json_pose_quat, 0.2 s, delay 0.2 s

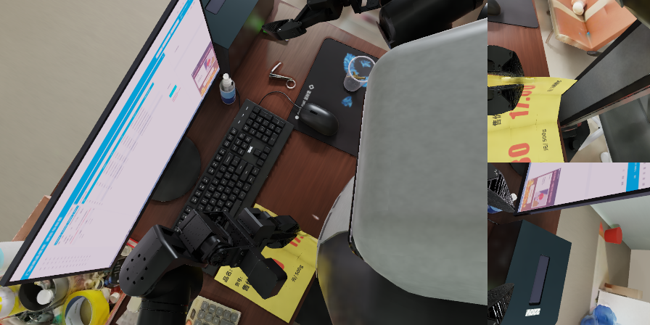R 380 -331 252, 79 22 -57, 26 -96 0, 92. L 102 41 136, -61 -35 -71, 2 89 -46, 8. Camera 201 90 889, 9 -17 -98, -88 -48 0
{"right": {"position": [0.380, -0.331, 0.252], "rotation": [0.061, -0.877, -0.119, -0.461], "gripper": 0.092}, "left": {"position": [0.102, 0.041, 0.136], "rotation": [0.308, -0.086, -0.922, 0.218], "gripper": 0.008}}

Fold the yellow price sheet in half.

{"left": {"position": [0.108, 0.152, 0.124], "rotation": [0.305, -0.089, -0.917, 0.240], "gripper": 0.000}}
